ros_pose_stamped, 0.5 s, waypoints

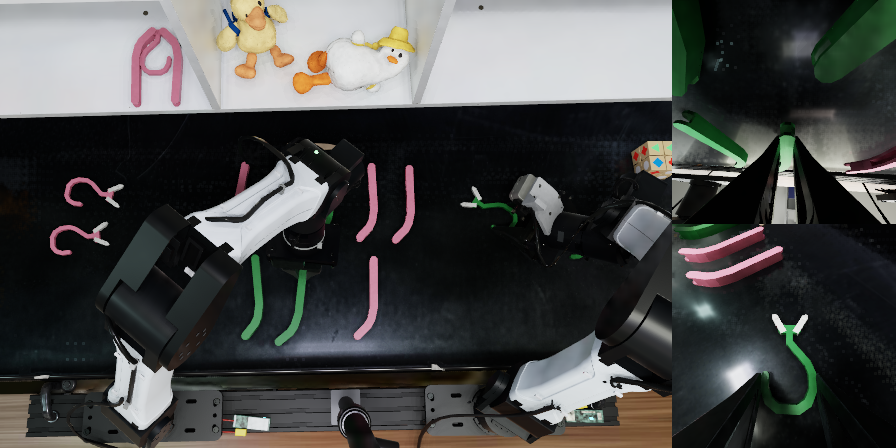R 290 -300 14, 39 59 -71, 82 -57 -3, 46. L 209 29 19, -37 6 -93, -11 -99 -2, 11. Camera 67 -9 891, 24 -2 -97, -2 -100 1
right_pose: {position: {x: 0.2895, y: -0.3003, z: 0.0142}, orientation: {x: -0.820, y: -0.425, z: -0.333, w: 0.190}}
right_gripper: {position: 0.0462}
left_pose: {position: {x: 0.2092, y: 0.0290, z: 0.0193}, orientation: {x: -0.981, y: 0.052, z: 0.188, w: 0.019}}
left_gripper: {position: 0.0109}

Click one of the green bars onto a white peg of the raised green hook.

right_pose: {position: {x: 0.2798, y: -0.2536, z: 0.0568}, orientation: {x: -0.834, y: -0.398, z: -0.341, w: 0.172}}
right_gripper: {position: 0.0006}
left_pose: {position: {x: 0.2194, y: 0.0457, z: 0.0648}, orientation: {x: -0.981, y: -0.080, z: 0.179, w: -0.011}}
left_gripper: {position: 0.0000}
